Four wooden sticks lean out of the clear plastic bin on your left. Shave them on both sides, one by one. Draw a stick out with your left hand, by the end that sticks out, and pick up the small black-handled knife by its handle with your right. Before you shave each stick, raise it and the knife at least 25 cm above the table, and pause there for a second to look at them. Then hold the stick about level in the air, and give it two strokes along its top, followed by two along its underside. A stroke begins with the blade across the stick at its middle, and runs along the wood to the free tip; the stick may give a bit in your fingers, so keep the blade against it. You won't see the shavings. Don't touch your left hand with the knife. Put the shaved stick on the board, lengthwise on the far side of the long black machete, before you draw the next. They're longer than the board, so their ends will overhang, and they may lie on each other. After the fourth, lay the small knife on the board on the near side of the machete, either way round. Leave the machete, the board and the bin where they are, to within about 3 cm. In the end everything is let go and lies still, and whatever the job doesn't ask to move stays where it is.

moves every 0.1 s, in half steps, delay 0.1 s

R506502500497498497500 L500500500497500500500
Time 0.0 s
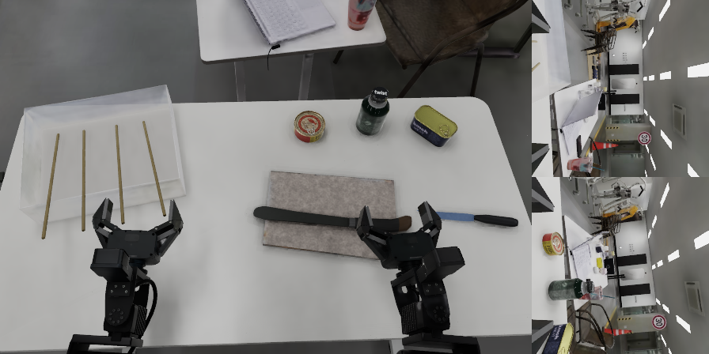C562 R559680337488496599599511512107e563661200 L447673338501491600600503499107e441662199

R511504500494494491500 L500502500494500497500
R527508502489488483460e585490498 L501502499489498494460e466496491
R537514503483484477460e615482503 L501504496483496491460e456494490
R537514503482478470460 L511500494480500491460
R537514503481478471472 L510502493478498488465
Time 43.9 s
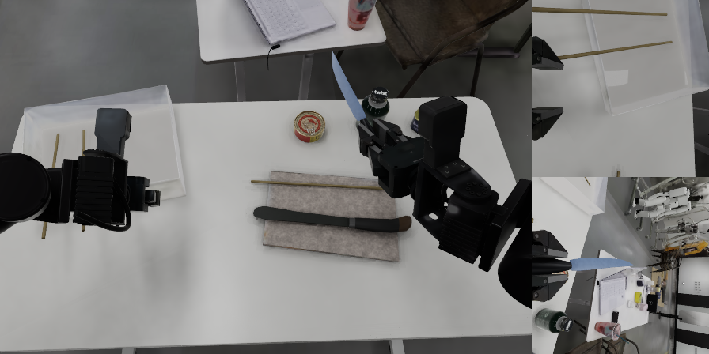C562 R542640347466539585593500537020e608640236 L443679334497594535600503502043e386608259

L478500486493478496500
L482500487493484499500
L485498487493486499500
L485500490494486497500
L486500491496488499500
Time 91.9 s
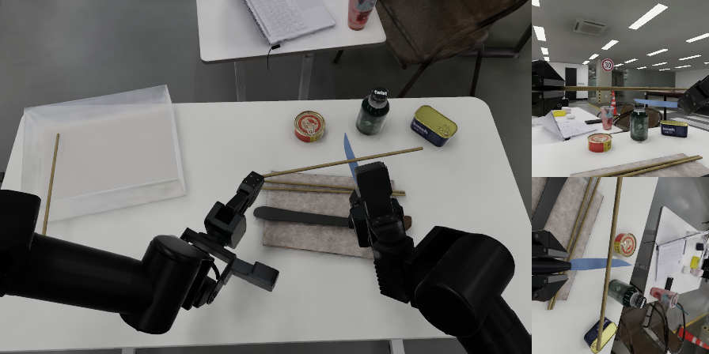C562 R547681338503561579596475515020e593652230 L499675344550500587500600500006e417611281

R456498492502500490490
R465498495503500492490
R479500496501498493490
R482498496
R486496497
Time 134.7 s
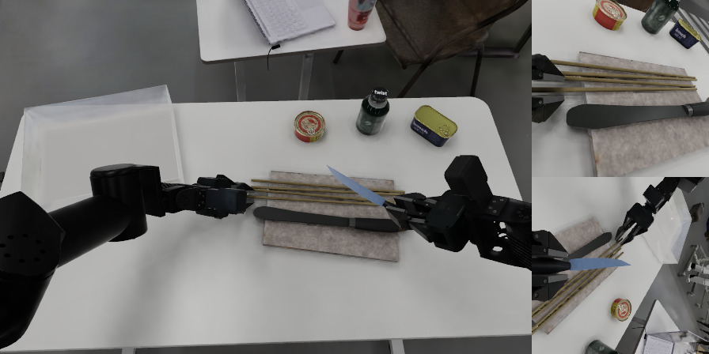C562 R558673328441564549565500576020e625621225 L493716354565567534493550414016e427624279

R494510500500496500490 L496494496
R490518501500492500490 L490486496
R479534501500482503490 L477466494
R469548502500474503490 L470452490
R463558502499472501490 L463444491
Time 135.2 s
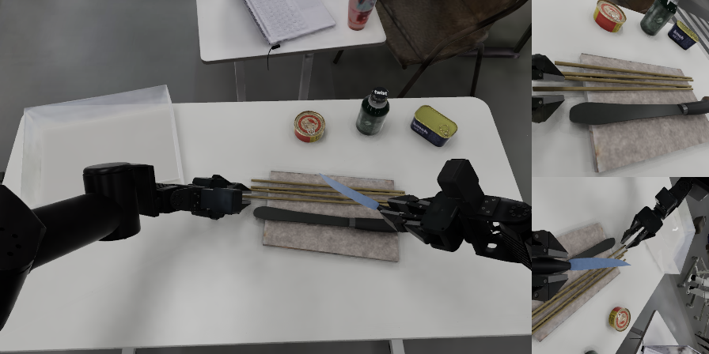C562 R556678328437564543556500583020e623624228 L491712352566568534494549413016e421619279

R459556507499470501490 L462442492
R459558507500470503490 L459440492503500500540
R459558507500470503490 L460440494503500500540
R460558505499470501490 L460440494500500500540
R459556509501470501490 L460440494500500500523e448466475
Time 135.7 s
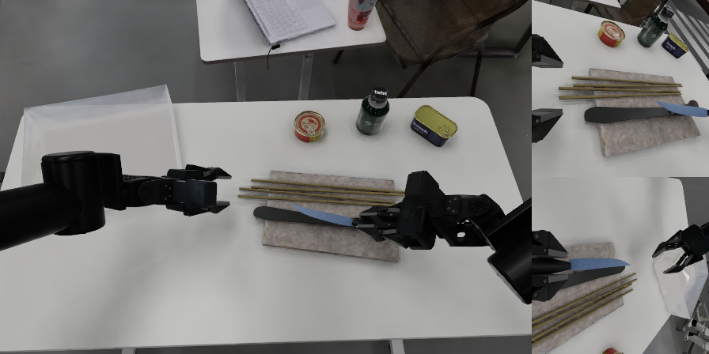C562 R547694328427564523530500595020e614633237 L481698349566567534493550414053e407607277

R463556508501478501490 L463446497500500500511e452472474
R469550505499486501490 L472452497
R477536503499492501490 L480462500
R484530504 L486476500
R487528501 L492488500
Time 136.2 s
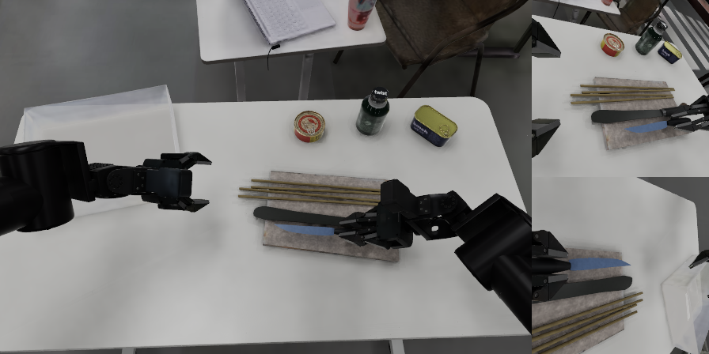C562 R541706329424564512515500599020e605639245 L474687348566567533493550413069e398600273

R489526500 L493492499
R489520500 L494494500
R492516500 L494494500
R492512500 L496496499
R493512501
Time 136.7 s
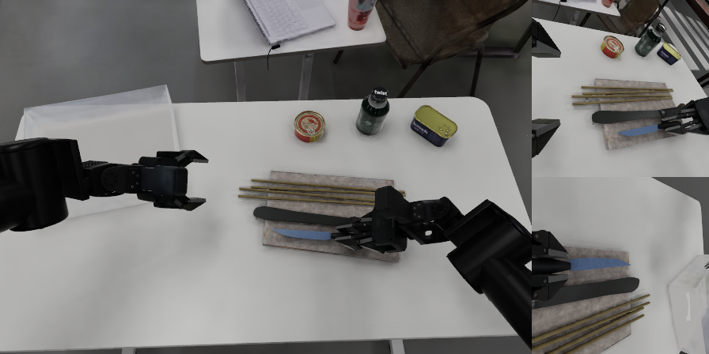C562 R540712329424564511515500599020e601641247 L473685348566567534493550413069e396599272

R490512501
R492514500
R492508500
R493502501
R493500501
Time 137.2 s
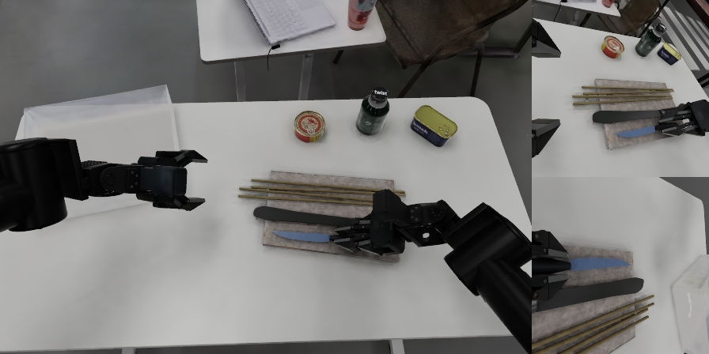C562 R540714329424564511515500599020e600642247 L472685348566567534493550413069e396599272

R493500501
R493500501
R492500500
R494500500
hold
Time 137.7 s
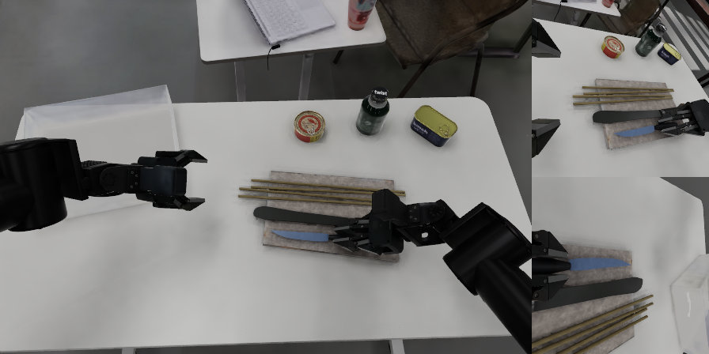C562 R539714329424564511515500599020e599642247 L472685348566567534493550413069e396599272

hold
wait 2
R500500500500500500514
R500500500500500500511
R500500500500500500509
hold
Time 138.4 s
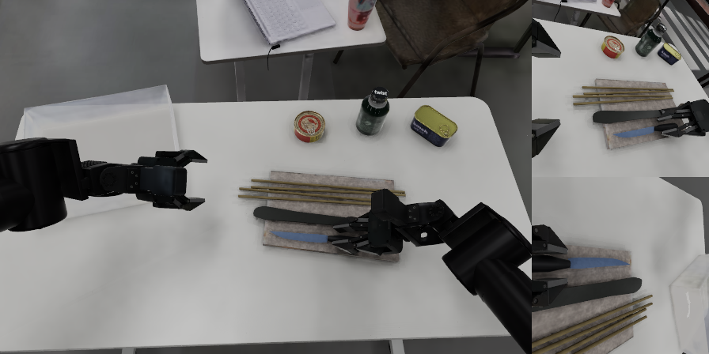C562 R539714329424564511515500599029e599642247 L472685348566567534493550413069e396599272

hold
hold
hold
R504490499
R507480499
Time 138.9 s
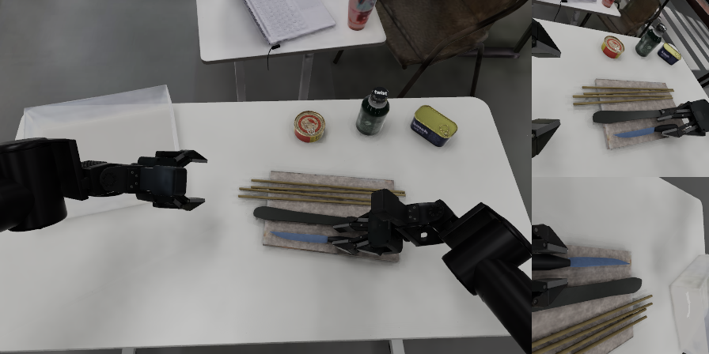C562 R539714329424564511515500599029e600642247 L472685348566567534493550413069e396599272

R520460500
R527444499
R533420499500500500540
R535404496500500500540
R534412498501500499528
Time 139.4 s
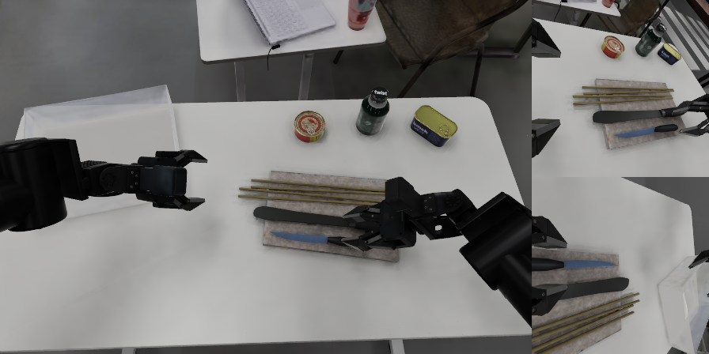C562 R542700328423563511515501599051e607637244 L472685348566567534493550413069e396599272

R528428498503500497509
R521452499
R517468500
R510486499
R507494499
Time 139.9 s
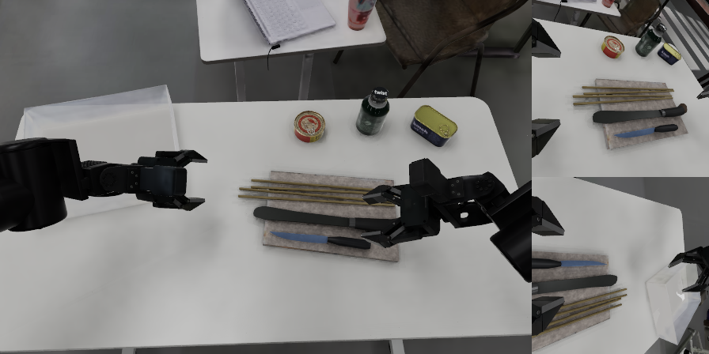C562 R547686328424564512515500599069e615630242 L472685348566567534493550413069e396599272

R506498500
R507498501
R507498501
R507498501
R504500501
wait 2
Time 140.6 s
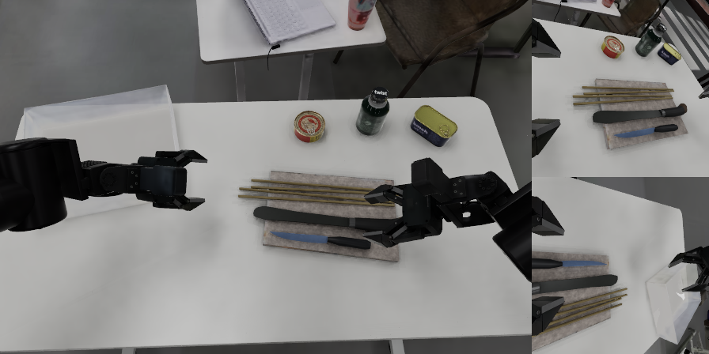C562 R547686328424564512515500599069e615630242 L472685348566567534493550413069e396599272

hold
hold
hold
hold
hold
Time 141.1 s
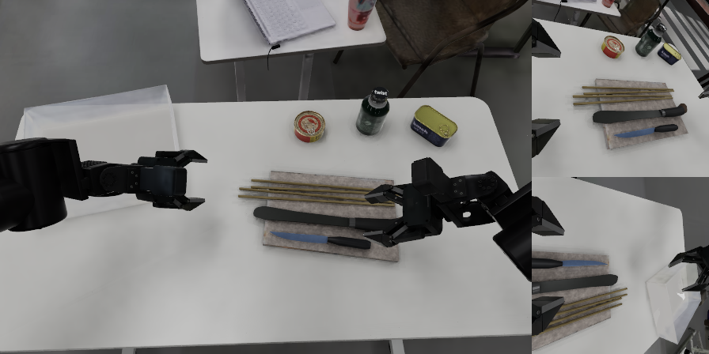C562 R548686328424564512515500599069e615630242 L472685348566567534493550413069e396599272

hold
hold
hold
hold
hold
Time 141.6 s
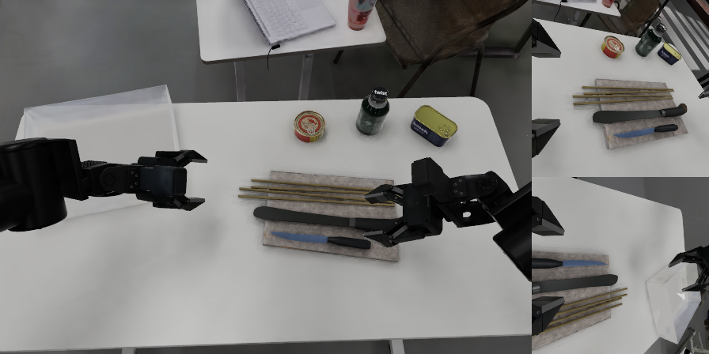C562 R548686328424564512515500599069e615630242 L472685348566567534493550413069e396599272

done
